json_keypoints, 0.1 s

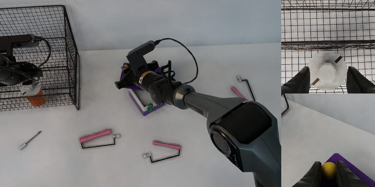R 509 9 74, 71 43 -56, 51 -86 0, 16. L 428 292 161, 37 -1 -93, -1 -100 0, 36. Camera 10 -6 783, 49 -3 -87, -6 -100 0
{"right": {"points": [423.3, -42.7, 140.6, 499.6, 24.0, 73.9, 518.0, -6.7, 73.8]}, "left": {"points": [383.4, 292.9, 272.4, 427.6, 264.3, 161.0, 428.0, 320.2, 160.9]}}

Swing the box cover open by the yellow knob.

{"right": {"points": [456.6, -44.7, 143.7, 535.7, 16.6, 75.8, 550.7, -10.5, 75.8]}, "left": {"points": [383.6, 292.9, 272.7, 427.8, 264.1, 161.3, 428.3, 320.3, 161.2]}}
